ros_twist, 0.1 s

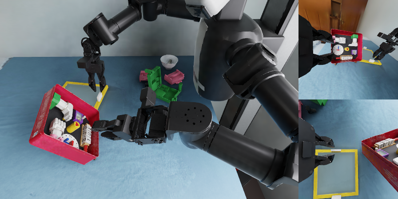R 581 -65 76, 3 18 -98, 99 -15 0, 27. L 485 312 208, 80 -32 -51, -57 -10 -82, 40. Camera 315 703 724, -1 -73 -68, -100 1 0

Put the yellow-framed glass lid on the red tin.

right_twist: {linear: {x: -0.004, y: 0.017, z: -0.068}, angular: {x: 0.00, y: 0.00, z: 0.00}}
right_gripper: {position: 0.028}
left_twist: {linear: {x: 0.000, y: 0.000, z: 0.000}, angular: {x: 0.00, y: 0.00, z: 0.00}}
left_gripper: {position: 0.040}
